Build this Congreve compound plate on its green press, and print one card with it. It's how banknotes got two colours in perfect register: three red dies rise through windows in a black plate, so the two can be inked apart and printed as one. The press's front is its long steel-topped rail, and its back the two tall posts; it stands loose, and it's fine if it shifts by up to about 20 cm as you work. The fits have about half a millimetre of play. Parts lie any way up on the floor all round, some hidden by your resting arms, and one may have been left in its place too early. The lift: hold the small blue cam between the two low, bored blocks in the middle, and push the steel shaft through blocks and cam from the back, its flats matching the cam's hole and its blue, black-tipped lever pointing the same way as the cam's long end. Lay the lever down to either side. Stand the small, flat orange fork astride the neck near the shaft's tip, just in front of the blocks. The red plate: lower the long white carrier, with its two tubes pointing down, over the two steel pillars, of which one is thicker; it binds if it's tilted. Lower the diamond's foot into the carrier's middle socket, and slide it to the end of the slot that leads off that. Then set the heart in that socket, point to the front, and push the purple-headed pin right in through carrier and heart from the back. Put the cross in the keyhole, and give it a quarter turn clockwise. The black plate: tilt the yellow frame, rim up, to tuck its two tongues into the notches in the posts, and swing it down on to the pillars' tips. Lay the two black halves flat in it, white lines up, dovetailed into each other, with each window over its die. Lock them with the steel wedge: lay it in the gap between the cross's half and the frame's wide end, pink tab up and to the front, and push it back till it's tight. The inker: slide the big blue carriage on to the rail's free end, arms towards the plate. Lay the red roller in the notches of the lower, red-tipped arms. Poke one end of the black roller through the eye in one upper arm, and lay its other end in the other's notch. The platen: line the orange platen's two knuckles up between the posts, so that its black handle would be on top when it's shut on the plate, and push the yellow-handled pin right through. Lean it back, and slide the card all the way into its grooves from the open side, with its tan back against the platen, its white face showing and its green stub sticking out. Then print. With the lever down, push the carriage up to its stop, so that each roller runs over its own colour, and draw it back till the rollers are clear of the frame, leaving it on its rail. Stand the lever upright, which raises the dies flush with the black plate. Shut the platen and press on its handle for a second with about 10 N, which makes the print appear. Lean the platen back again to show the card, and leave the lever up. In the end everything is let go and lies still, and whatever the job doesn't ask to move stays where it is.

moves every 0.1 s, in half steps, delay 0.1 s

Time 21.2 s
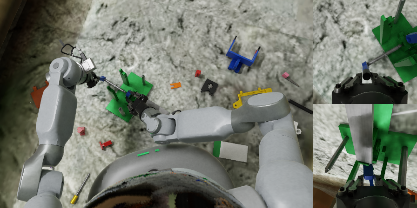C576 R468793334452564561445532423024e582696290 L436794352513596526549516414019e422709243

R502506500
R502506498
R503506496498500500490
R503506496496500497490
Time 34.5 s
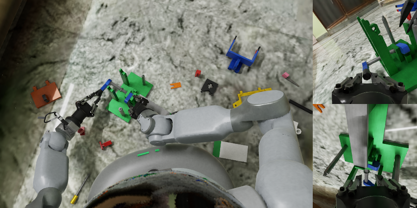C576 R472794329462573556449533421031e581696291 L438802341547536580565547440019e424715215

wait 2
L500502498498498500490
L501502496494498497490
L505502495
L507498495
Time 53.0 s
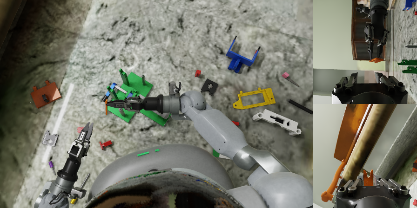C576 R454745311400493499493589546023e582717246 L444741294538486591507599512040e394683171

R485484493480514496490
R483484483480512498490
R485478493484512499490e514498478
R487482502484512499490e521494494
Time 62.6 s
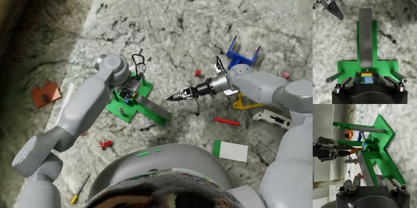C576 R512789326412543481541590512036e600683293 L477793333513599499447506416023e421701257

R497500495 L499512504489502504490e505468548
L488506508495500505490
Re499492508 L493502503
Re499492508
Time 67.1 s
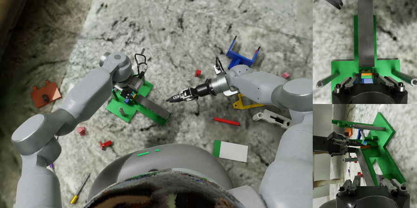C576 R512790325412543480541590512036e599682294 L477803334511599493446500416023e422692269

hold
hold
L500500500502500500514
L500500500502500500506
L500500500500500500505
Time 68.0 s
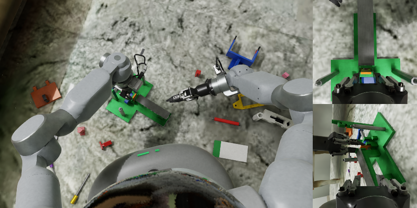C576 R512790325412543480541590512036e599682294 L476803334510599494446501416030e422692269

L502484498
L500472502
L495466503
Re495488513 L499458506
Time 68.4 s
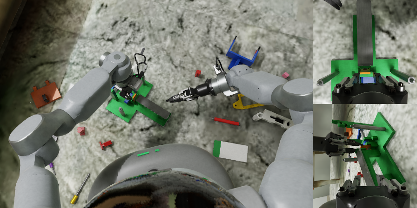C576 R512790325412543480541590512036e599682294 L476800334510599493445500416030e420691269

Re493486515 L499458504
R531498496514496492500 L502472502e480478510
R562492495528496489500 L502488500e486480512
R561486501522498492500
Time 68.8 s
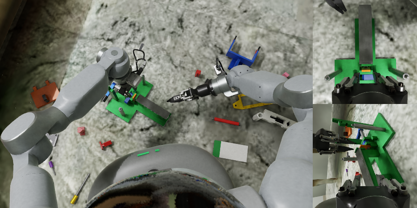C576 R514789325413546482543588519036e601679295 L476794334511599494446500416030e417688270

R560490493515498495500
R565492492518496493500
R581494491518496491500
R558496497511498494500
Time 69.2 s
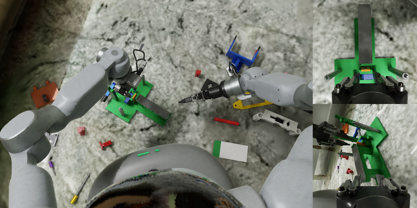C576 R527787324416552487546583532036e611671292 L475794334510599494446500416030e417687271

R556498494511498494500 Le494486509
R565498492513498494500 Le494484511
R581498489514498492500 L496500501
R559498491509498494500
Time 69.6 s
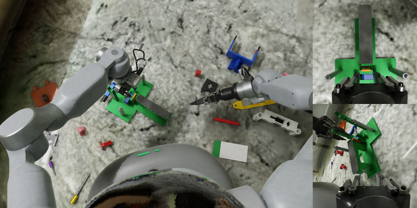C576 R539787322418556490548578540036e618666288 L475793334511599494446501416030e416686272

R556498492509498496500
R565498492511498494500
R581500489512498492500
R558500493509498496500e526488470
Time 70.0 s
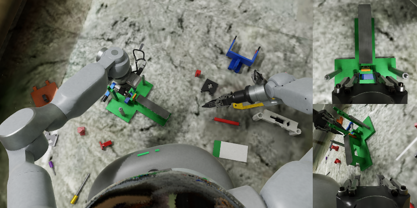C576 R551787320420560492550573547036e623662284 L475793334511599494446500416030e416685272

R556500492509498496506e524492472 Le497488507
R564498496511498494506 Le496488509
R579498492513498494505 L495500503
R557500490507500495500
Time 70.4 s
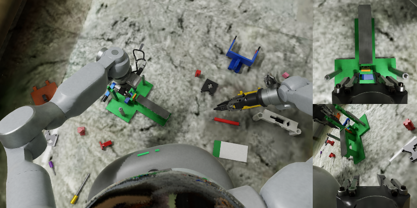C576 R562787318422563495551567553041e628659279 L475793334511599494446500416030e415684273

R561504489507500493505
R569502491509496494505
R582504485510496492500
R563504491507498493500
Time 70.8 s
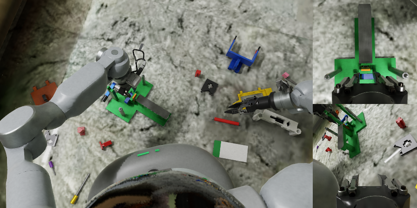C576 R574787316425566497552562559046e631656276 L475794334511599494446500416030e415684273

R561504489507498495505
R567504488509498494505
R584506485510498492500e515492472 Le497490507
R563504489507498493500 Le497488507
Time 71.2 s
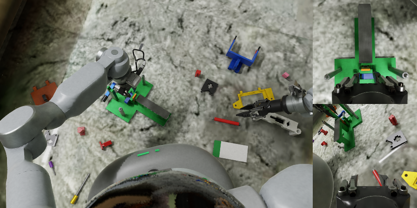C576 R586787313427568499552557563051e633655273 L475794334511599494446500416030e415684273

R560502497509498494505
R566502496511496494505
R582504487510496492500
R563504489507498493500
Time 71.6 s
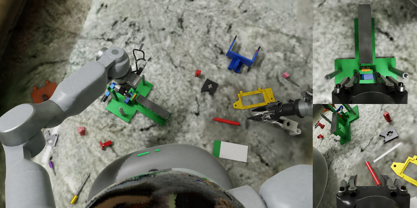C576 R598788311429571502552550569055e634654270 L475793334511599494445500416030e415682274

R561504489507498493500
R570506487510496492500
R584508485510496490500
R561506489507498493500
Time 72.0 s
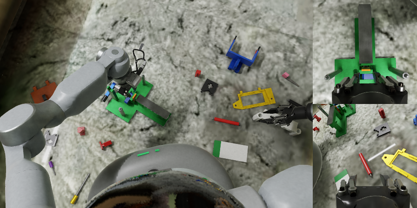C576 R610789309432573505552544573056e635654268 L475794335511599494446500416030e415682274

R559506491507498493506
R567508488510496492506
R580510484510494490505
R557506488508496491500
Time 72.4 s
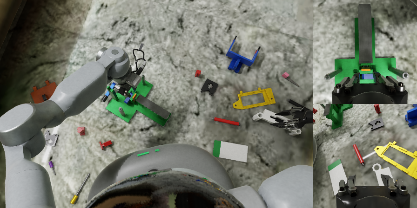C576 R622790306436576508552536577060e635656267 L475794335511599494446500416030e415682274

R557508490508496491500e503514484
R567510488512494490500e501520482 Le497490506
R581510493514494488500 Le497490506
R555508500510496492500
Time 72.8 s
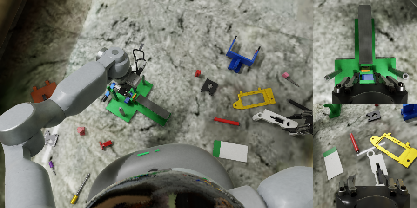C576 R634792303440579510550528582061e635658264 L475794334511599493446500416030e415682275

R548512495510494490500
R547514497514492488500
R549514491510492488500
R540512491508494491500
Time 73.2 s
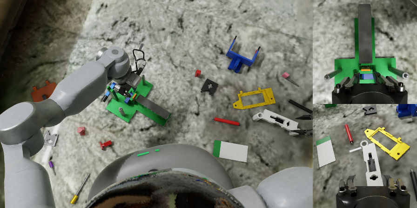C576 R644794302445582514548518586061e635662263 L475794334511599494446500416030e415681275

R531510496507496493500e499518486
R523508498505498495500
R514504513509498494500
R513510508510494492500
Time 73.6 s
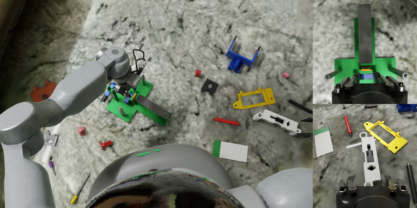C576 R649796300448584516546512588061e634664262 L475794334511599494446500416030e415681275

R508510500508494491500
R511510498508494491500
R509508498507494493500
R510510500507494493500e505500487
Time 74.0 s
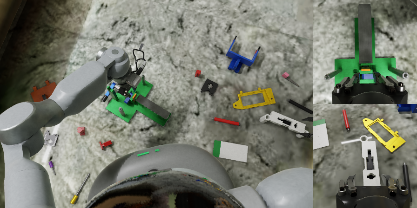C576 R651799301452586519542504591061e635663261 L475794334511599494446500416030e415681275

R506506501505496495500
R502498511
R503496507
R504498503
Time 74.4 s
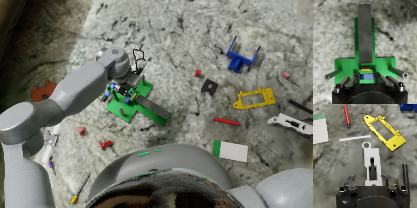C576 R651800300454587520540500592062e635663260 L475794334511599494446500416030e415681275

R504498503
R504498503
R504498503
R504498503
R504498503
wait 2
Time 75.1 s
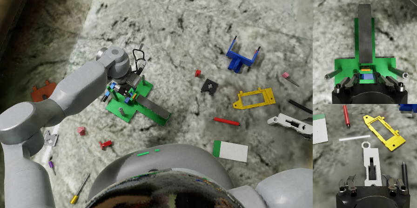C576 R652800301454587520540500592062e636661260 L475794334511599494446500416030e415681275

hold
R502494500494500487500
R504488501487500471500
R491478504486500467500
R481482503485500469500
R468486506487500471500
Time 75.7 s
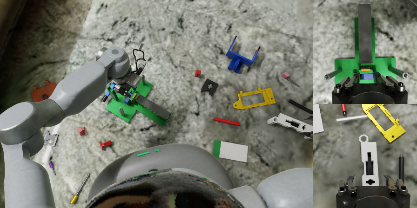C576 R654799301475596512540500591062e640649259 L475794334511599494446500416030e415681275

R465490512487498469500
R458492519487498469500
R453496522487498469500
R453500524487498469500
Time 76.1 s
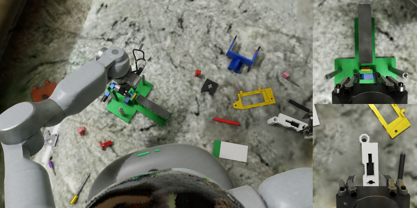C576 R651797302500600501540499591062e641643258 L475794334511599494446500416030e415681275

R449504523485498471500
R447506523485498471500
R449508523485498469500
R457508522485496473500
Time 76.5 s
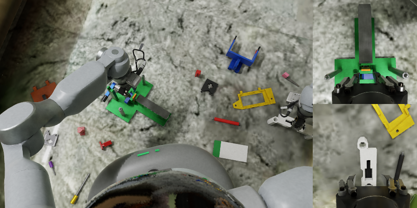C576 R645797306525596490540499591062e638647265 L475794334511599494446500416030e415681275

R463512513491498484500
R494506501489496473500e385454688
R512502490487496471500e391460661
R519492508487494463500e342472680
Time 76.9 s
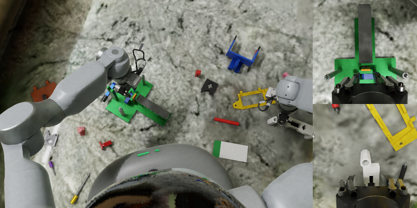C576 R635800308531594485542501591062e627649284 L475794334511599494446500416030e415681275

R527488519485492459500e323492662
R520490522486490465500e341512619
R507498526487490469500
R503504515488494467500
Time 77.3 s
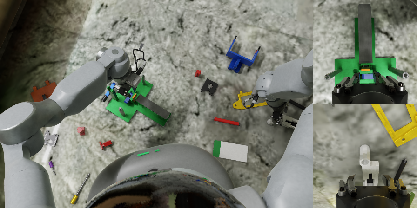C576 R636800309551583476542500591062e599649309 L475794334511599494446500416030e415681275

R497506514490492476500e362550541
R503504519491490474500e362564519
R512504510488496467500
R505506515490492478500
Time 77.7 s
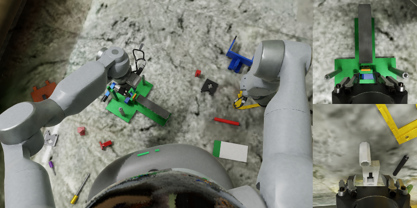C576 R637801307565570469542500591062e574659316 L475794334511599494446500416030e415681275

R502500531500490492500
R505496517
R504498503
hold
